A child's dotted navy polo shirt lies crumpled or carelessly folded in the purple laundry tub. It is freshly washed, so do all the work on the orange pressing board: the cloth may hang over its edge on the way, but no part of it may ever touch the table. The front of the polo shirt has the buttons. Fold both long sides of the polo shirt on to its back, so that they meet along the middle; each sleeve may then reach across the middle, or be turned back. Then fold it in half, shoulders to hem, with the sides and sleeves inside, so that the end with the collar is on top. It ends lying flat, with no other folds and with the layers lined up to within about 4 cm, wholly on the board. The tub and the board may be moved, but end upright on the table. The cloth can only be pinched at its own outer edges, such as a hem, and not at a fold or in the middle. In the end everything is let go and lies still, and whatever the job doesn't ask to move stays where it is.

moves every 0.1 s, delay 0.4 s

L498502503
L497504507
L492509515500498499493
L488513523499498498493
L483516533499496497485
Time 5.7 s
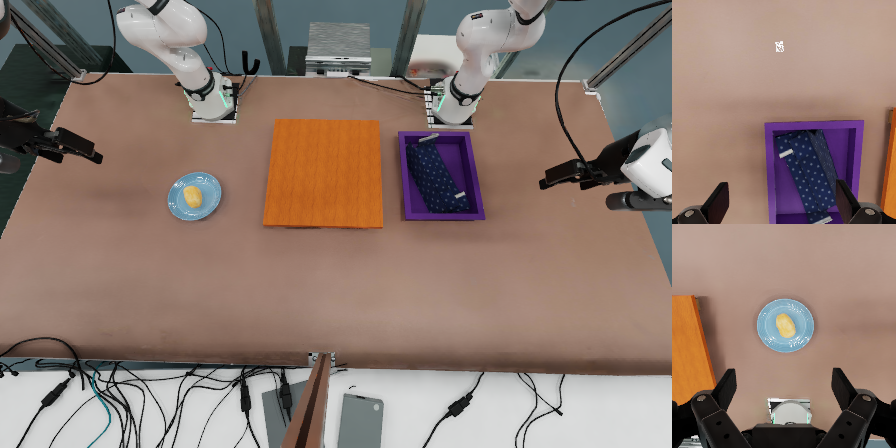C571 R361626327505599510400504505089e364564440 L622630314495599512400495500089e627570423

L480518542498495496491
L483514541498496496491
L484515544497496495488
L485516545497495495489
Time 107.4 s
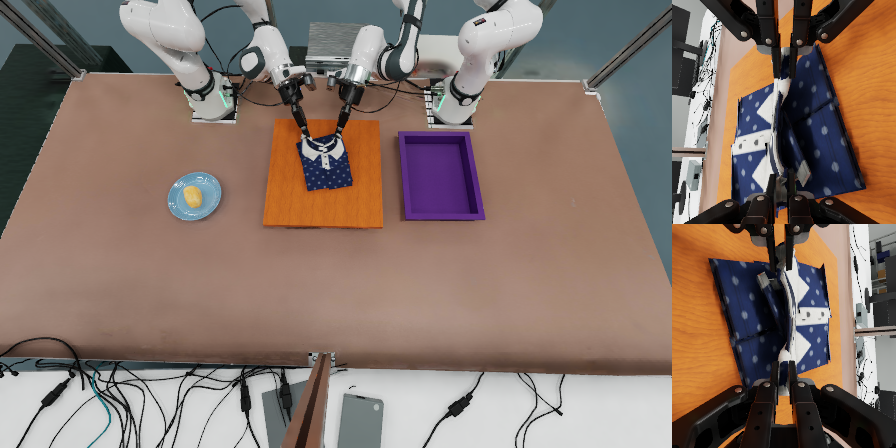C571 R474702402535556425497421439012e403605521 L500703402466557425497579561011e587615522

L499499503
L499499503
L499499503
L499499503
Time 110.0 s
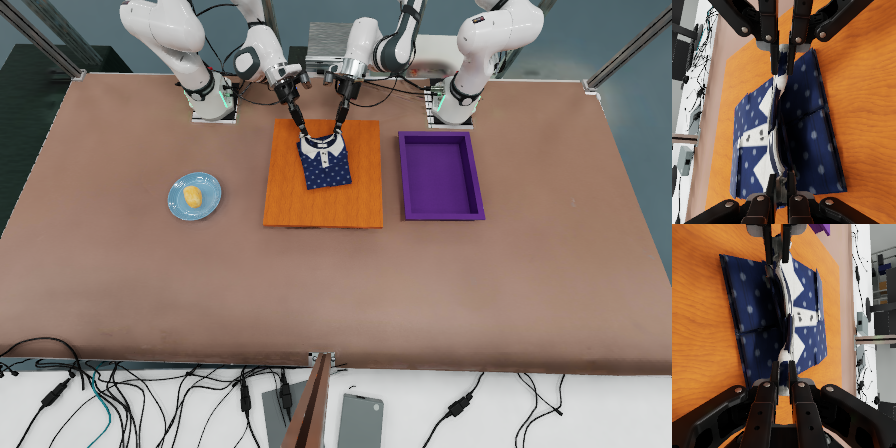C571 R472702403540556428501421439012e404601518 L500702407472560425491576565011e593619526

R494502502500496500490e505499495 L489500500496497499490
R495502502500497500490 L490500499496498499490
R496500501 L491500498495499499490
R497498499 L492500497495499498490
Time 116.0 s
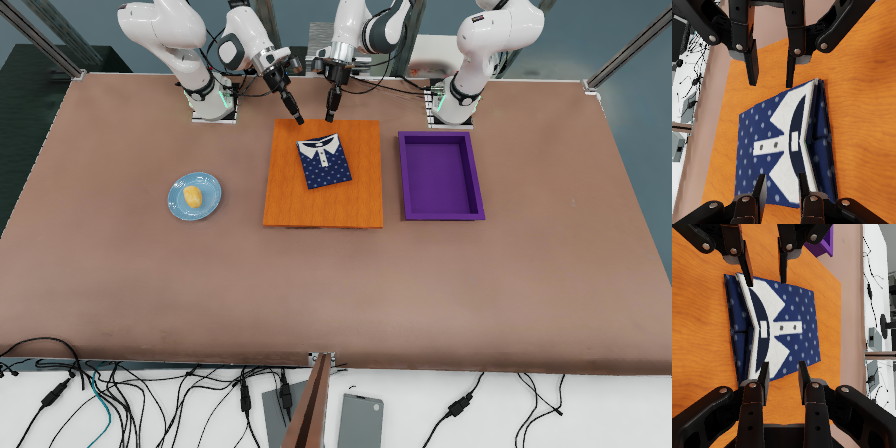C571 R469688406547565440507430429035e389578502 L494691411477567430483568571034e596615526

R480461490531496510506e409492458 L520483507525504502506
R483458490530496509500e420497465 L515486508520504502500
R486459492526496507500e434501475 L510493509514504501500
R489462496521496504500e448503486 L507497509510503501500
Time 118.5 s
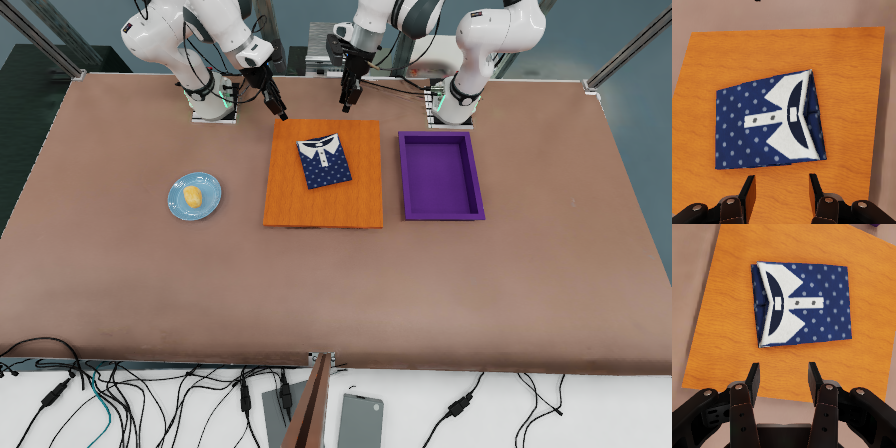C571 R458672401536591482518474405049e348565475 L506673409472591470482526595049e609580503

R501501498
R501500498
R501499498
R501499498
R501499498
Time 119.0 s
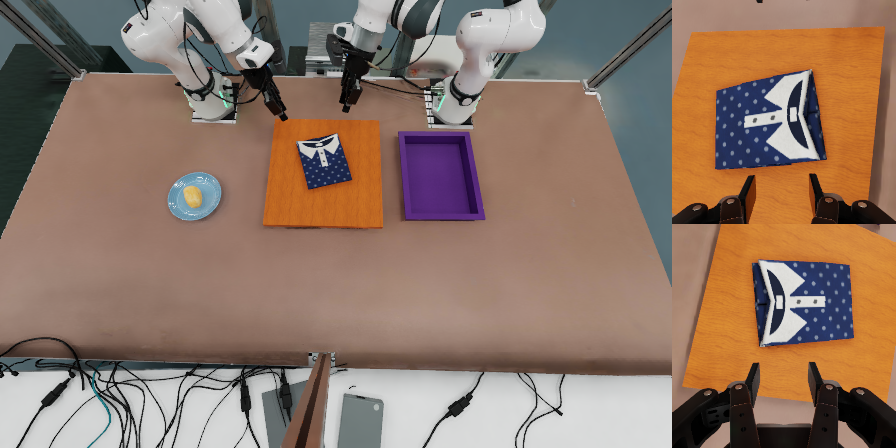C571 R458673401536592483518475405049e349565475 L506673409472591470482526595049e609580503

hold
hold
hold
hold
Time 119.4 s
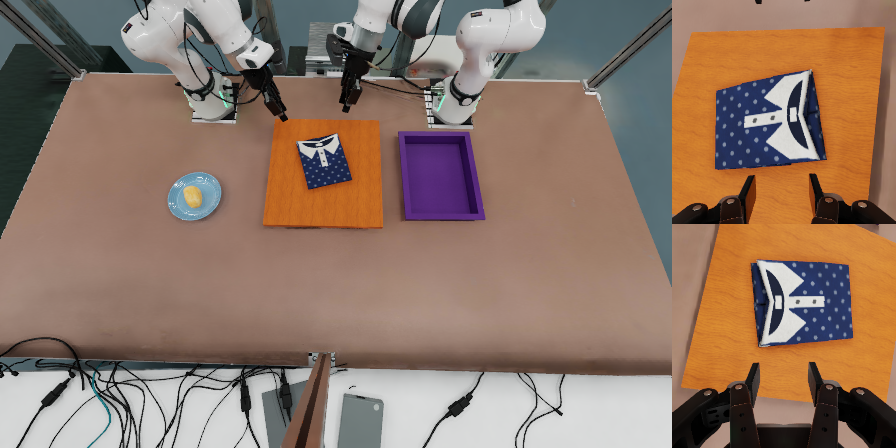C571 R458673400536592482518475405049e349564475 L506673409472591470482526595049e609580503

hold
hold
hold
hold
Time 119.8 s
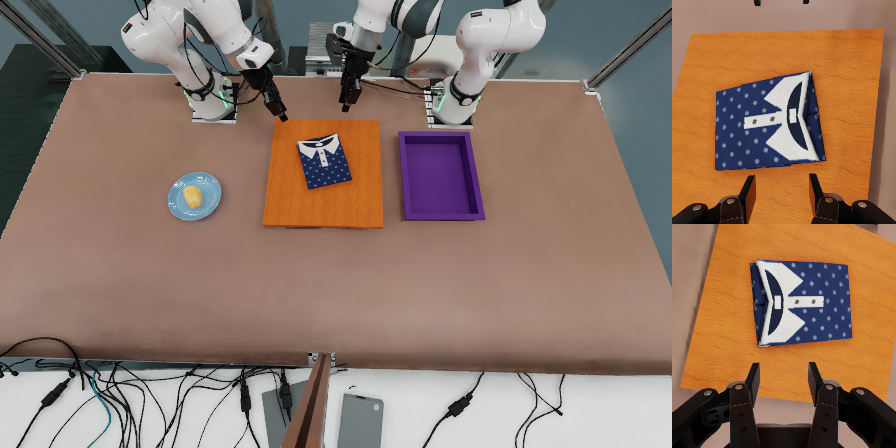C571 R458673400536592482517475405049e349564475 L505673409472591470482526595049e609580503

hold
hold
hold
hold
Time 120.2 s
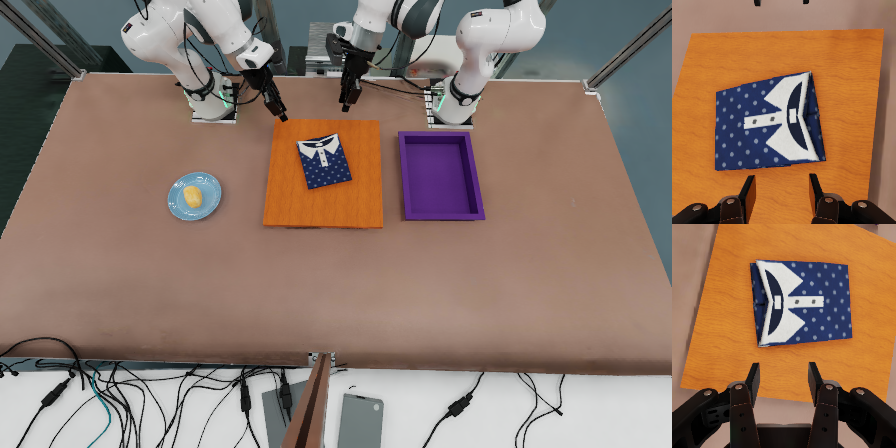C571 R458673400536592482517475405049e349564475 L505673409472591470482526595049e609580503

hold
hold
hold
hold
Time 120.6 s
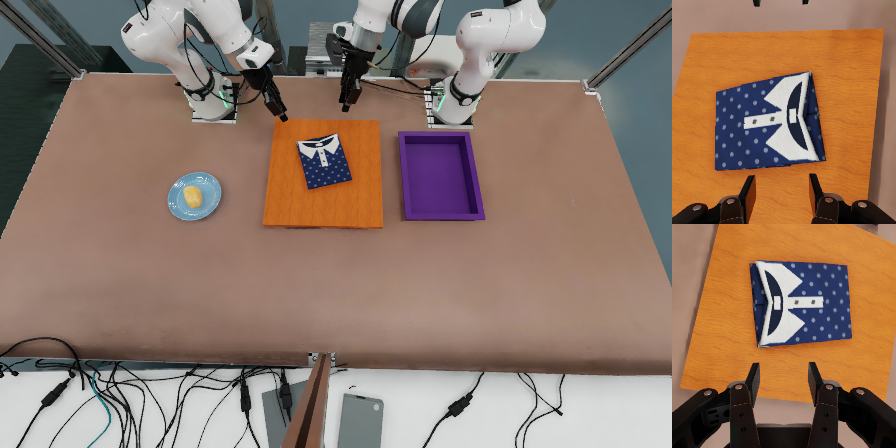C571 R458673400536591482517474405049e349564475 L505673409472591470482526595049e609580503

done
